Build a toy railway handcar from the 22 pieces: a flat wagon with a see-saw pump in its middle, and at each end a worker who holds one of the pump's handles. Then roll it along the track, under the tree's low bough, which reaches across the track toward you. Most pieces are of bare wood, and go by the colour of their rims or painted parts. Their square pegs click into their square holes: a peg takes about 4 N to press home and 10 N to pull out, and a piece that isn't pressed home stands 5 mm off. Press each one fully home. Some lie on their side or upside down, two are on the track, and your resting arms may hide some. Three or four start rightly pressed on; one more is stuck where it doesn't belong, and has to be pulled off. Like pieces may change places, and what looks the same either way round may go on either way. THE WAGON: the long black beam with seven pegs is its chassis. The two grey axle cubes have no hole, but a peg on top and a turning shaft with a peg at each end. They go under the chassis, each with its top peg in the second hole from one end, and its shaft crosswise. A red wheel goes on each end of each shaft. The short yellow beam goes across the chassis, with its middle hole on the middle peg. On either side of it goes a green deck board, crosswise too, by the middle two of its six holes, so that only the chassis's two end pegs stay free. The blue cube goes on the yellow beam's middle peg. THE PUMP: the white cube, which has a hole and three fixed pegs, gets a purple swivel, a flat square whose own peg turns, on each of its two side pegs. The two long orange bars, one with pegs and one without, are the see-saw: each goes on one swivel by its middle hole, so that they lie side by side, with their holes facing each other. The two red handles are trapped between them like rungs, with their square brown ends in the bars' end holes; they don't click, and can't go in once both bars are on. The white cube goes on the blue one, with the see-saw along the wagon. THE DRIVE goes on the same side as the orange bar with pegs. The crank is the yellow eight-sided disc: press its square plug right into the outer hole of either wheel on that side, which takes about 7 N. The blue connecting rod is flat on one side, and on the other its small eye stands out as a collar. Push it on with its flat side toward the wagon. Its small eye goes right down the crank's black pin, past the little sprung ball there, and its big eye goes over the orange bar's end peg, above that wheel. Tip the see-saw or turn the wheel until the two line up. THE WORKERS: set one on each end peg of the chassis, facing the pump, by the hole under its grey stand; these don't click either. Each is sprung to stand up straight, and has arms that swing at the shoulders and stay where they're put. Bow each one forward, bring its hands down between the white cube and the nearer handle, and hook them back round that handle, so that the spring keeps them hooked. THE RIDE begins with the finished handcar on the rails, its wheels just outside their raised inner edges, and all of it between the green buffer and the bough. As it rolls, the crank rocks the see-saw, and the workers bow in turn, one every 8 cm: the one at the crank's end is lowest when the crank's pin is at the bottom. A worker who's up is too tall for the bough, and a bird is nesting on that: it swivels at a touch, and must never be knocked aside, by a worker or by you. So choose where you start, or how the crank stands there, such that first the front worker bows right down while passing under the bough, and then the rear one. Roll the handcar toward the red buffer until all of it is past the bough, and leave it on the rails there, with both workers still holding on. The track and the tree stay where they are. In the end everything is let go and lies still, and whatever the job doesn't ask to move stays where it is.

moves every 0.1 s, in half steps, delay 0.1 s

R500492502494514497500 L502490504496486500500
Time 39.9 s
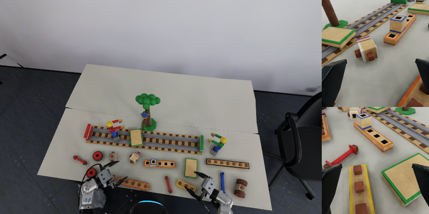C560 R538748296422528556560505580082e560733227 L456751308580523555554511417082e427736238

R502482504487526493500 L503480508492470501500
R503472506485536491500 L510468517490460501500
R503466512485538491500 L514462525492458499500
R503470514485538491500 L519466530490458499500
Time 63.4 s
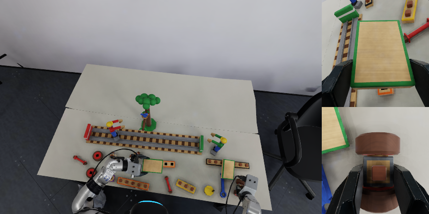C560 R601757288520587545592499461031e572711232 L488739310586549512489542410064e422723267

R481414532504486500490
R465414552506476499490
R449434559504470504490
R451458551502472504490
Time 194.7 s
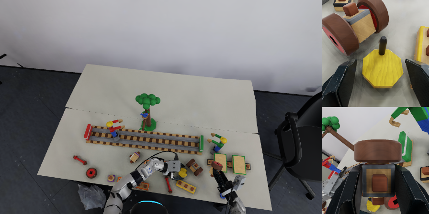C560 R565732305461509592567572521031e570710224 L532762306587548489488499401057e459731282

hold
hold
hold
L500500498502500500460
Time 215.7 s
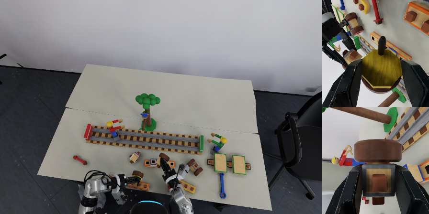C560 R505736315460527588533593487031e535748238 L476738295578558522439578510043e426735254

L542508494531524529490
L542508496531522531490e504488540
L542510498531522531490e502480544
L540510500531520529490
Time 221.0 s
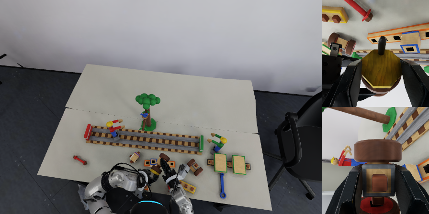C560 R505736315460527588533593486031e535748238 L495739302550579534420528553043e433721280

L505500510e499480510
L503500508
L503502506
hold
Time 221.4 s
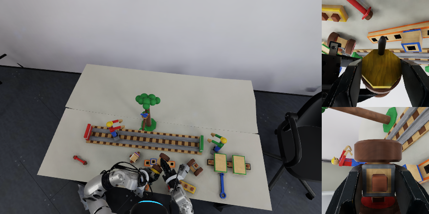C560 R505736315460527588533593486031e535748238 L495739303550579534420528554043e433719281

hold
hold
hold
R496500498 L503498508
R494500497498498500490 L505494514
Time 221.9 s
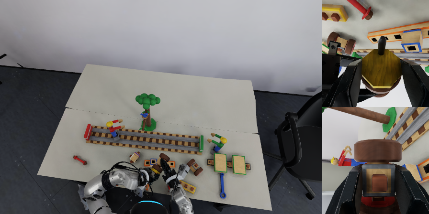C560 R505736315460527588533593486031e535748238 L496739303550579534420528554043e433719281

R492502497 L505494514502498500490
R485502493498492498490 L503494514
R479502490500490500490 L502490516504494498490
R479502490500490500490 L499490514504494498490
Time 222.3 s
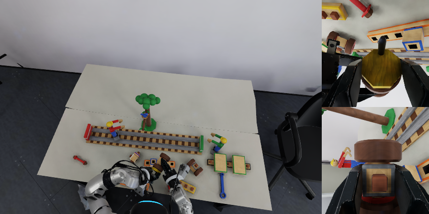C560 R505736315461528588533593485031e535748238 L496739304550580534420527554043e434719282

R479502488500490500490 L499490514506494497490
R475504486498488500490 L500486518506492497490
R475502488498488500490 L500486518506492497490
R475502488498488500490 L500488516506492497490
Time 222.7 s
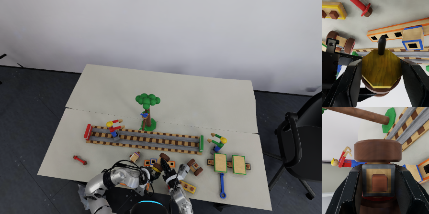C560 R505736315461527588532593485031e535748238 L496739304550580534420527554043e434719282

R475504486500488500490 L502488516506494495490
R477504486500488500490 L502488516506494495490
R477502486500488500490 L500488516506494497490
R475502488500486498490 L500488516506492497490
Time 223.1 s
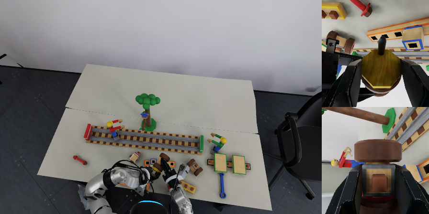C560 R505736315461527588532594485031e535748238 L496739304550580534421527554043e434719282

R475502488498486498490 L500488516506492497490
R475502486498488500490 L500486516506492495490
R477502486498488500490 L502486516504494496490
R477502486500488500490 L502488516504492496490
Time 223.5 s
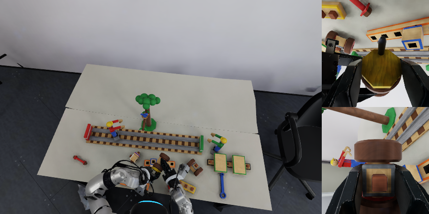C560 R505737316461528588533593485031e535748238 L496739304550580534420526554043e434719282

R477502486500488500490 L500488516504492496490
R475502486500488500490 L500486516506492495490
R475502486500488500490 L500486516506492495490
R475502488500488500490 L500486516506492497490
R477502488500488500490 L500486516506492497490
R483502492500492500490 L499492510502494498490
R489500495500494498490 L501494506500496498490
R496500496500496498490 L500496502
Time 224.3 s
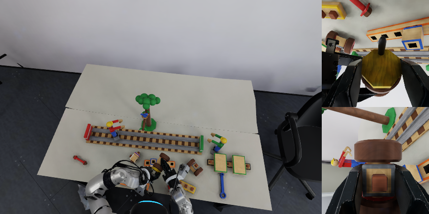C560 R505737316461527588532593485031e535748238 L496739304550580534420526554043e434719282

R500500500500498498490 L500498500500498498490
R504498502502502498490 L500500498498500500490
R508498503 L500502496
R511498505502504498490 L499504492496502500490
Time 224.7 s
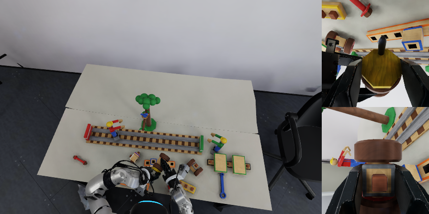C560 R505737315461528588533593485031e535748238 L496739304549580534420527554043e434719282

R511498505 L497504494
R509498505 L497502494
R506498503 L497502494
R507496505 L498502496
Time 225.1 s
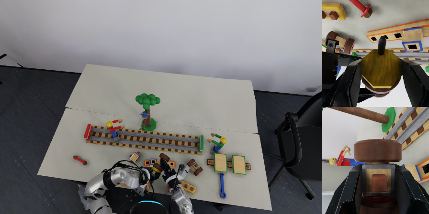C560 R505737315460528587534593486031e535748238 L496740304550580534420527553043e434719282

R509496505 L500502496
R509498505 L500502496
R508496503 L500502496
R508496503 L498502496
R509496505 L500502496
R509496505 L500502496
R508496503 L498502496
R509496505 L498502496
R509496505 L498502496
R502498502 L498500498500500500490
R498498498500500502490 L498498502
L498498502502500500522
L500498502502500500522
L500496502502498500519
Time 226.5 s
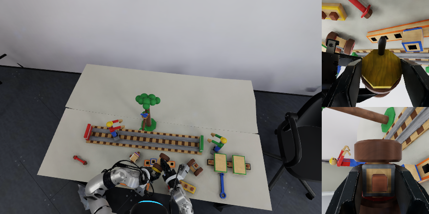C560 R505737315461528588534593486031e535748238 L496740304550580533420527554060e434719282

hold
hold
hold
hold
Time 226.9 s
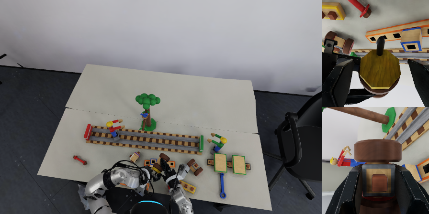C560 R505737315461528588534593486031e535748238 L496740304549580534419527553063e434719282

hold
hold
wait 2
L493488495
L487480491
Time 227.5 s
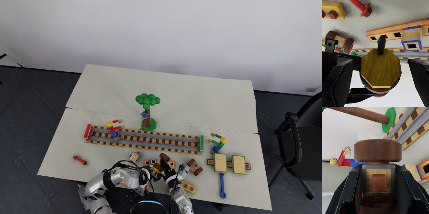C560 R505736315461528588534593486031e535748238 L496739304549580535420527553063e434718282

L485476487
L489486491
L491488493
L491490495e484476498
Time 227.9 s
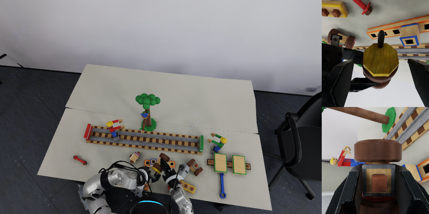C560 R505736315461528588534593486031e535748238 L494736303550580535420527554063e432716282

L489488493e482472496
L489490491
L493492489
L491492493
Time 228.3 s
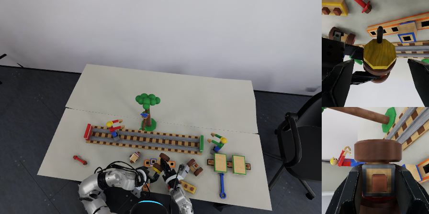C560 R505736315461528588534593486031e535748238 L493733302550579535420526554063e430713282

L494494497
L496498498
hold
hold
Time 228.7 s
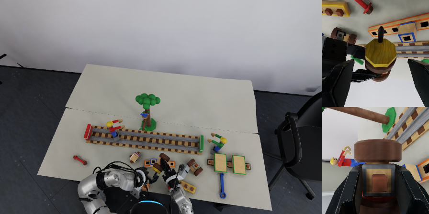C560 R505736315461528588534593486031e535748238 L492732301550580534420527554063e429712281

hold
L496502500
hold
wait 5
R503502488503498486490 L500502500488490497488
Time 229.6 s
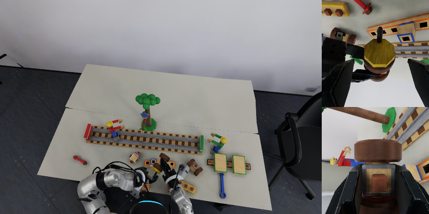C560 R505736315461528588534593486031e536748238 L492732301549580534420527553063e429712281

R506502475505494469490 L498502502477478492488
R516504460506490457490 L498504504469470491493
R524506455506490455490 L498506504467468489500
R537508450504490455490 L497508508467468491500
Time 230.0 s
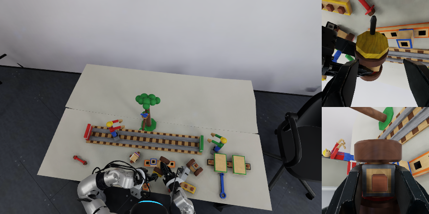C560 R506737309461533586552585491031e541746235 L491733301549582530415537537052e428712281

R546506451502490458490 L497510508467468489500e494492497
R556506454500488458490 L497510510469468489500e494490497
R558504456498486460490 L495512511467468491500
R564506460498486460490 L497512512467468489500
